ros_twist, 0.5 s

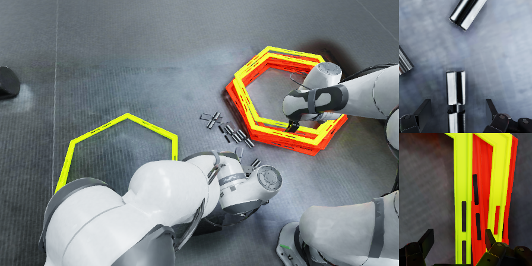R 438 -502 68, 0 0 -100, -82 57 0, 74. L 206 -182 14, 0 0 -100, -46 -89 0, 76. Camera 122 43 925, 43 -16 -89, -35 -94 0

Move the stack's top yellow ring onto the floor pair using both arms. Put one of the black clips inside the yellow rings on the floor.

right_twist: {linear: {x: -0.002, y: 0.002, z: -0.002}, angular: {x: 0.00, y: 0.00, z: 0.00}}
right_gripper: {position: 0.004}
left_twist: {linear: {x: 0.001, y: -0.001, z: 0.000}, angular: {x: 0.00, y: 0.00, z: 0.00}}
left_gripper: {position: 0.005}
